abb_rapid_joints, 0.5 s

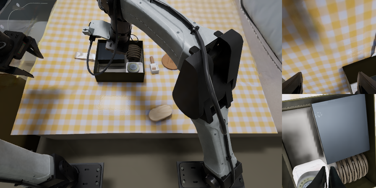R joints 36 132 129 -69 -3 -45, 417 79 129, 22 22 -95, 97 -18 19, 7. L joints 22 103 98 -85 10 -52, 317 326 176, 8 -16 -98, 96 -26 12, 66. Camera 48 0 551, 41 -1 -91, -2 -100 0
T_ROB_R: MoveAbsJ [35.6,131.8,129.1,-69.2,-2.7,-45.0], vmax, fine, tool0;
T_ROB_R: g_MoveTo 6.6;
T_ROB_L: MoveAbsJ [21.7,102.5,98.4,-85.0,10.2,-52.3], vmax, fine, tool0;
T_ROB_L: g_MoveTo 65.5;

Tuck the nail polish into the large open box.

T_ROB_R: MoveAbsJ [30.4,127.0,128.3,-74.0,-3.0,-23.5], vmax, fine, tool0;
T_ROB_R: g_MoveTo 20.2;
T_ROB_L: g_MoveTo 65.9;
